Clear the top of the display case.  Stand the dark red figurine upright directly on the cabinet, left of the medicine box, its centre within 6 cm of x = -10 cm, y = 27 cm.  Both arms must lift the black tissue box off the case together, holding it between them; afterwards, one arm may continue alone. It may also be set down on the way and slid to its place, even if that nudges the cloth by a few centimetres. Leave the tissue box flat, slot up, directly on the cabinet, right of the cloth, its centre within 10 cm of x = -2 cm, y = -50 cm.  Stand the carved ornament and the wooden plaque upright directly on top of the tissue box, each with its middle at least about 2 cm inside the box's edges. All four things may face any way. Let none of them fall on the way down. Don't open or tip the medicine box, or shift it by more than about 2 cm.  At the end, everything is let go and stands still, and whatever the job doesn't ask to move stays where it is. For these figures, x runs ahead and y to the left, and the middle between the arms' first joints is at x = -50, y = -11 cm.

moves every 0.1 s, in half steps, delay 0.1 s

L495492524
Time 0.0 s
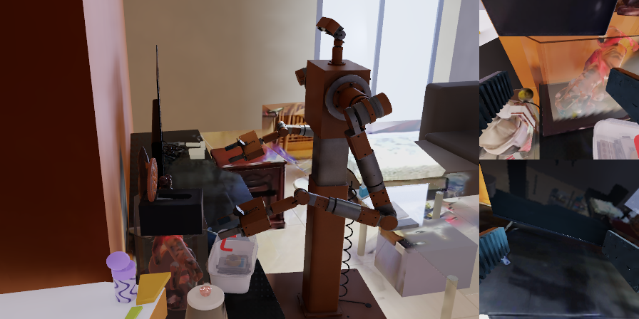C520 R485695793407536490478470593089e627675829 L483693599407535492491499600088e627689611

L493490546500500496500
L479476582503500494500
L468462609503498494500
L453448618
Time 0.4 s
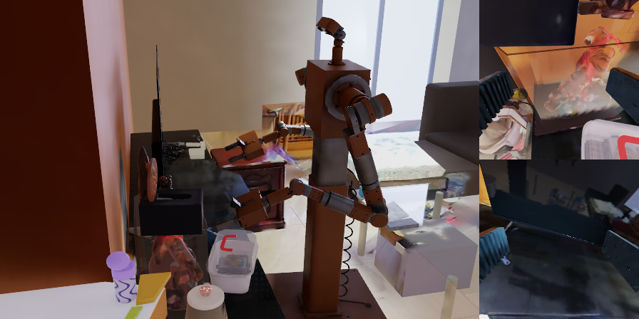C520 R485695793407536490478470593089e627675829 L480689611408538492492500600088e620690622

L445442617502500496500
L431436603
L418428590502502502500
L403430562499502506500e384484528
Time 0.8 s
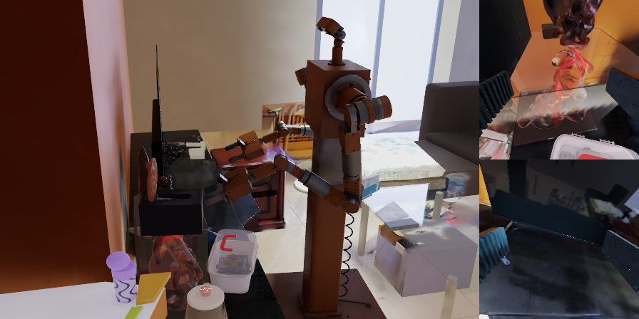C520 R485695793407536490478470593089e627675829 L467676633409540492492500600088e601688643

L393436541499500506500e379484499
L414468517
L435500503
L468512499
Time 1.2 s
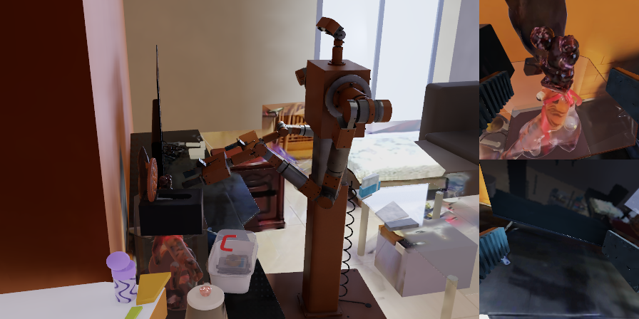C520 R485695793407536490478470593089e627675829 L448666640407537493492500600088e581685645

L492502501e495502489
Le503504490
L502504502
L502506502
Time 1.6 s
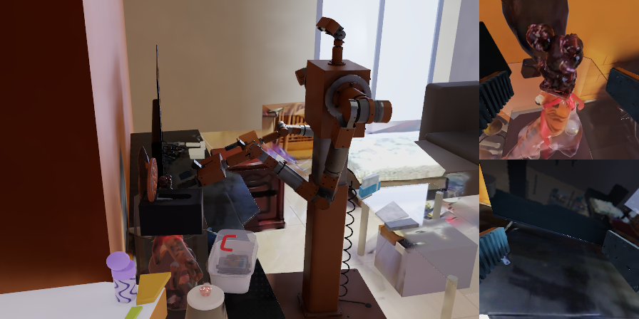C520 R485695793407536490478470593089e627675829 L445667640408538493492500600088e578685643

L502504502
L502504502
L502504502
L502504502
L502504502
L502504502
L502504502
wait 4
L480508496500508502500
L463516492500514502500
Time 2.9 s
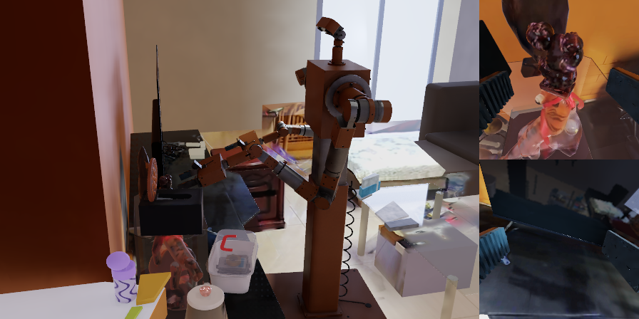C520 R485695793407536490478470593089e627675829 L445668640407537494493500600088e577685642

L443522488498512500500
L428526492498508500500
L443520492
L460514496
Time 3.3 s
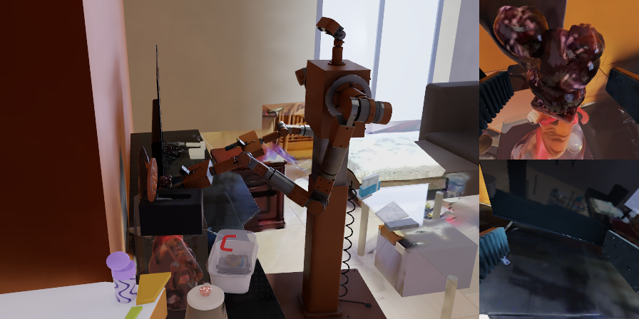C520 R485695793407536490478470593089e627675829 L433673639407537501501500600088e570685633

L480506500500500500492
L494500499500500500492
L500500500500500500485
L500500500500500500485
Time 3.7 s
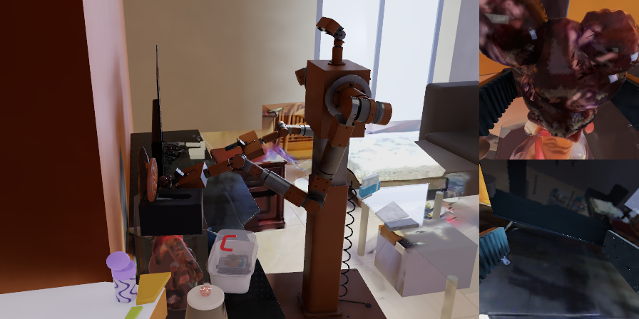C520 R485695793407536490478470593089e627675829 L429674639407537501501501600077e567684632

L500500500500500500485
L500500500500500500485
L500500500500500500485
L500500500502500500485
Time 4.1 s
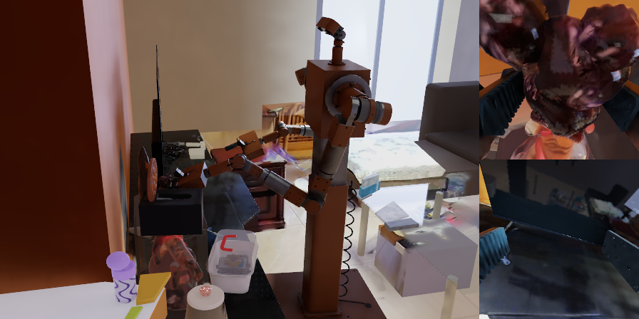C520 R485695793407536490478470593089e627675829 L429674639407537501501501600063e567684632

L500500500502500500492
L500500500500500500492
L504486500500500500492
L506472503
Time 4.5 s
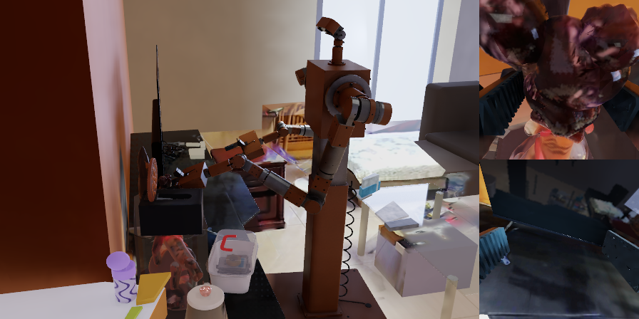C520 R485695793407536490478470593089e627675829 L430674639407538501501500600063e567684632

L506466505
L506464505
L504478502
L500492502
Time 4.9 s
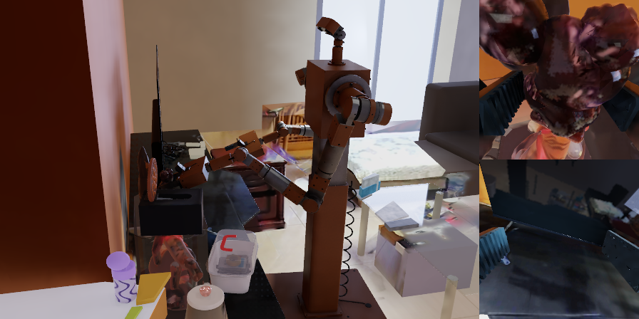C520 R485695793407536490478470593089e627675829 L431669639407538501501500600063e566683633

hold
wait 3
L524498503
L548496507
L585494513500502500490
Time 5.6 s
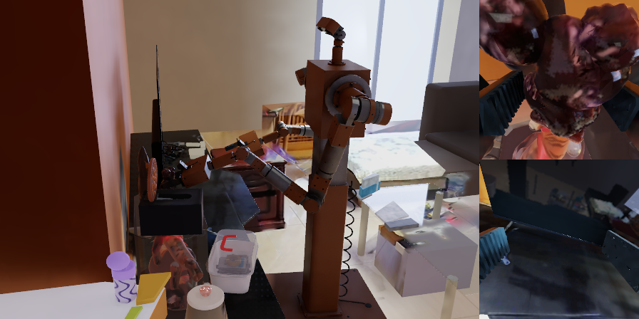C520 R485695793407536490478470593089e627675829 L433667639407537501501500600063e566684633

L615494516500504500490
L629498518
L633500516500504498490
L623530497500506498490
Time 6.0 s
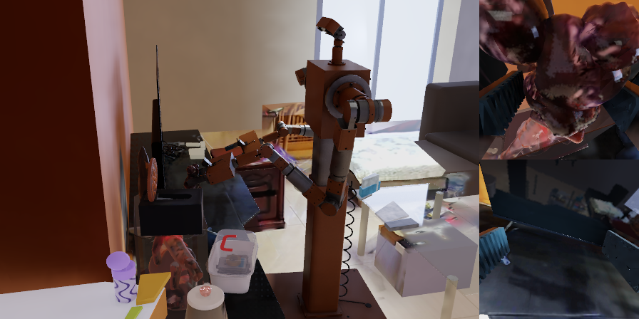C520 R485695793407536490478470593089e627675829 L458666643407537503503501600063e587689635

L611556478500508500490
L580592452500508498490
L547610435500510498490
L540616424498508498490
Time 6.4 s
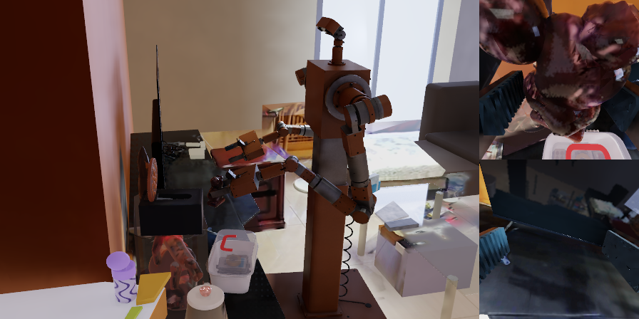C520 R485695793407536490478470593089e627675829 L477678637407536509510499600063e613691625

L542614426498508498490
L546614427498508498490
L550610425498508498490
L556608426496510498490
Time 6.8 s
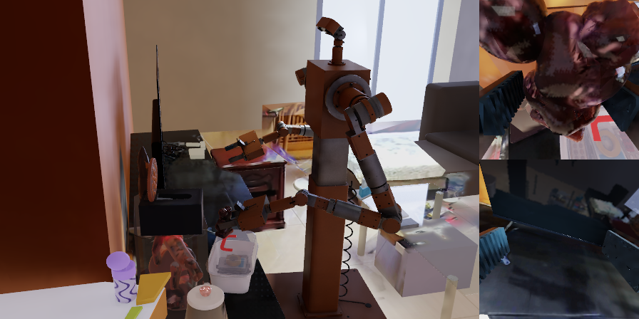C520 R485695793407536490478470593089e627675829 L485702622408536515516499599063e630687601

L558606426496510498490
L562604426498508498490
L564604430500508498490
L545618453
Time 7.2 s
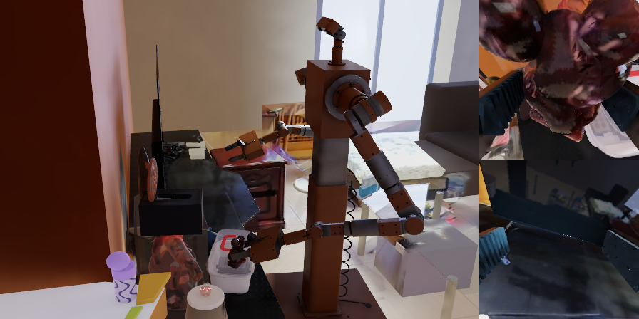C520 R485695793407536490478470593089e627675829 L495720609409537520522500598063e640680586

L527628473
L511630489
L500630496
L496604500
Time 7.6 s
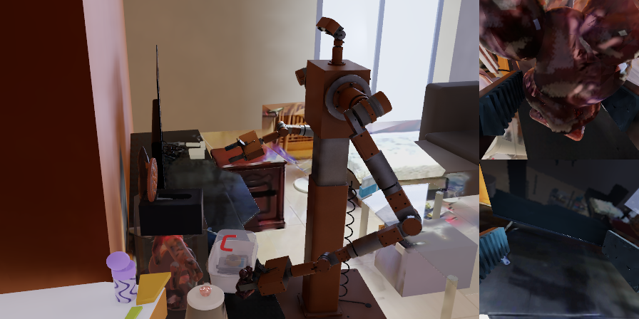C520 R485695793407536490478470593089e627675829 L503750601410538522524500597063e637681586

L496580500
L496548500
L498530500
L498512500
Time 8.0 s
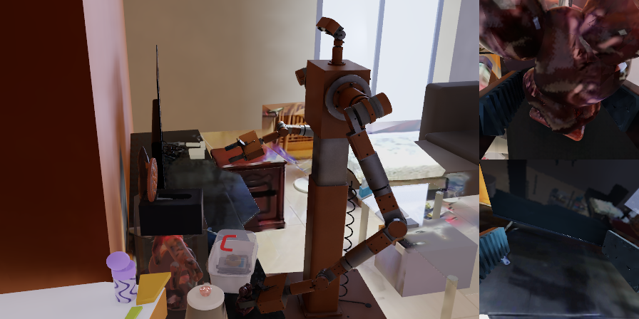C520 R485695793407536490478470593089e627675829 L503765601410538522523500597063e629685590

hold
hold
hold
L500500500500500500523
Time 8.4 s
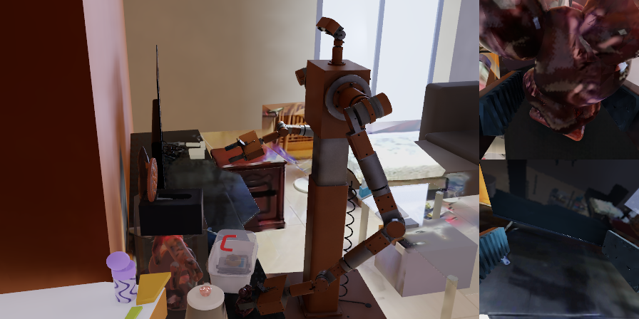C520 R485695793407536490478470593089e627675829 L502766601410538522523500597063e628685591

L500500500500502500523
L500500500500500500517
L500502500500500500505
hold
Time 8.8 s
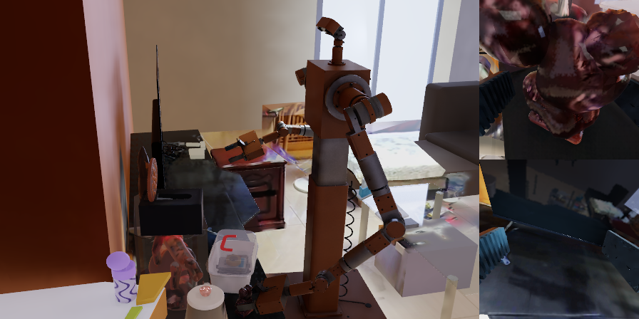C520 R485695793407536490478470593089e627675829 L502766601410537522524500597085e627685590

hold
hold
R494492479502494500467 L515490496
R490484459506490501467 L529480493
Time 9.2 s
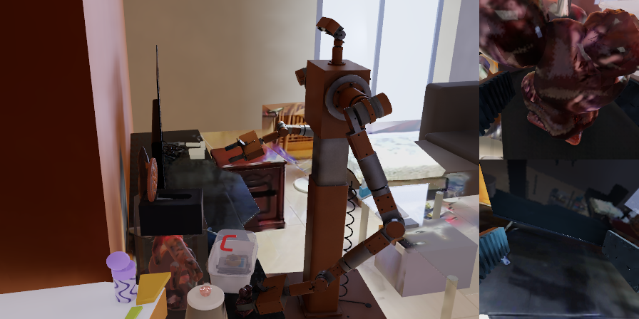C520 R485695792408537489477470592084e625676829 L502765602410537522524500597085e629685590

R480466423510480503476 L552462485
R473456395512474503488 L567448479498498500500
R468448384513470505500 L556430466494490499500
R469446380513470505500 L537416454492482499500
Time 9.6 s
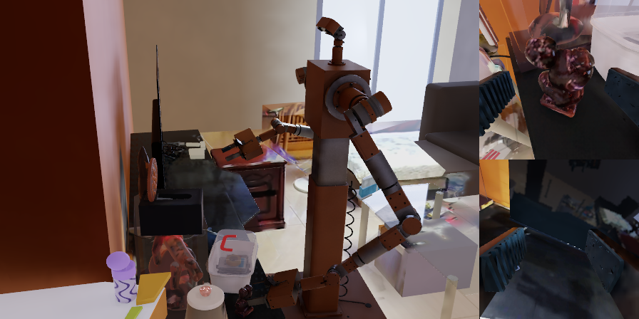C520 R481690778409537480466463587055e616680829 L511758598410537522523501597085e639681588

R467448380513470505500 L508408447490476501500
R465448378513470505500 L486410442488472501500
R463452377513470505500 L472404443488472501492
R463454373513470505500 L468404446490474501492
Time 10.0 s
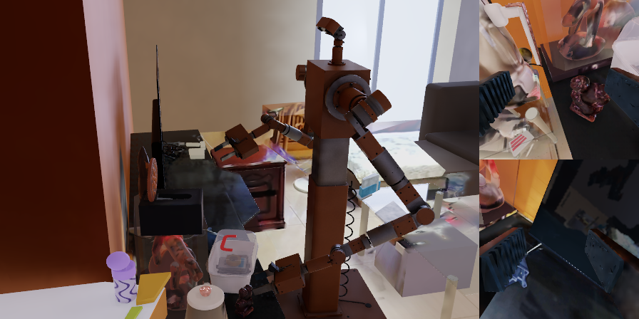C520 R474679749416539462447453570055e589687823 L512737586408538501505509599083e651677599

R463458373513470507500 L461406450492476499485
R461462373511470507500 L457406449494478497485
R461468375513472507500 L451406454496482498485
R459470373513472507500 L448406458498484498485
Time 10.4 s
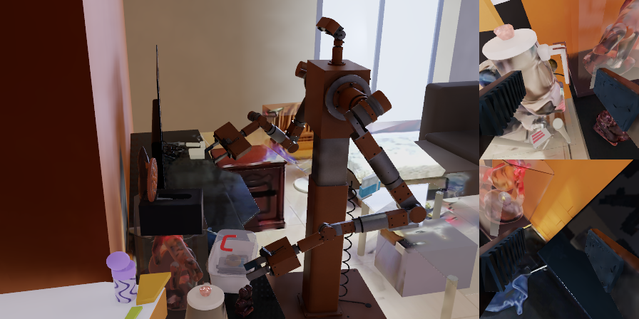C520 R466672723424540449435444552055e563688811 L505718575410541483488515598062e647681606

R460476371511472507500 L440406463502486496485
R457482373511472509500 L435408465505488492485
R457488375511472509500 L429408470507492493485
R455492374513474509500 L422410476509496491485
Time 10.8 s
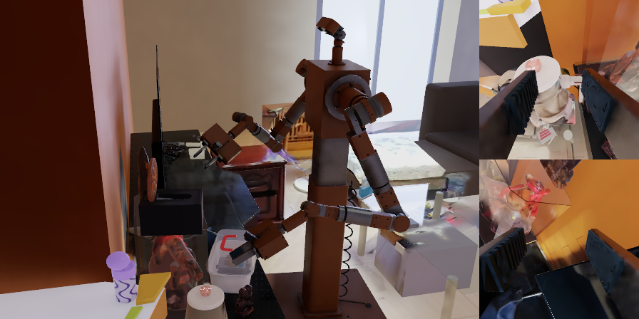C520 R459669700433542439430437534055e544684799 L495702568415546475479514597040e634686601

R453498374513476511500 L418412481511498489485
R453500374511476511500 L413412485515500490485e346488413
R453508376509476511500 L409416490519504490487
R451512378509476513500 L406418492521508488490
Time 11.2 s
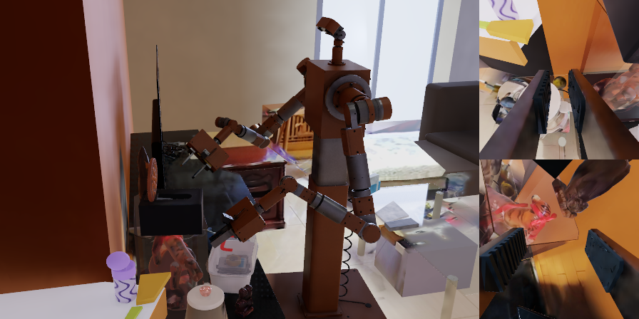C520 R449670673442543431430430515055e527674786 L479686564420556478478506597016e605686583

R457516377509478511500 L404424496524510486493
R463516375509482509500 L401426499526512485500
R477510375505488507500 L407434504528512487500
R487504376504492504500 L411440506528512487500
